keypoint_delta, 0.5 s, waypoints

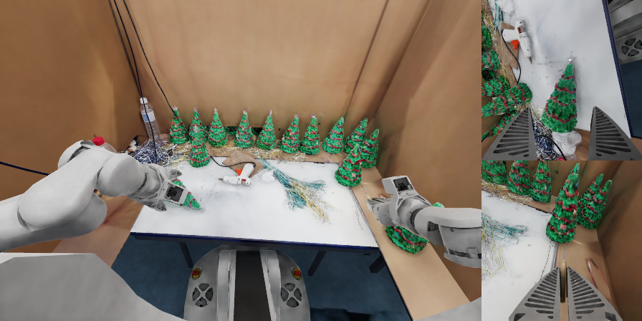R 452 529 425, 19 65 73, 95 -30 2, 10. L -224 473 424, -3 81 59, -33 55 -77, 108. Base. Camera 595, 0 63 77, 100 0 0

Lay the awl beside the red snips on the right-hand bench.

R507526496509499499496502499 L495494510488497492508519486 B500500500
